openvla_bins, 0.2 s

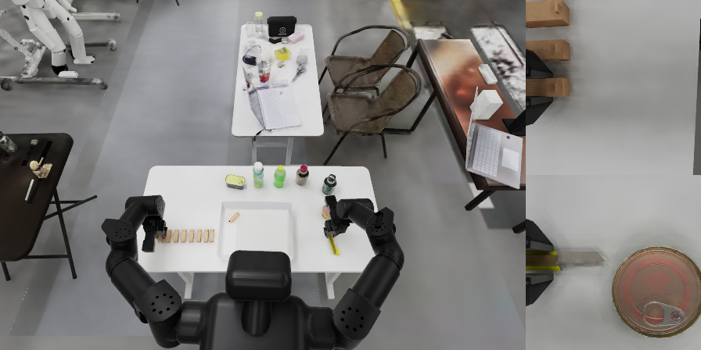R 323 282 1434, 1 52 86, 99 -14 7, 23. L -485 287 1429, -6 54 84, -100 -1 -7, 17. Camera 1378, 0 -54 -84

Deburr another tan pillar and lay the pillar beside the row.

128 128 128 128 128 128 87 128 129 128 128 127 127 78
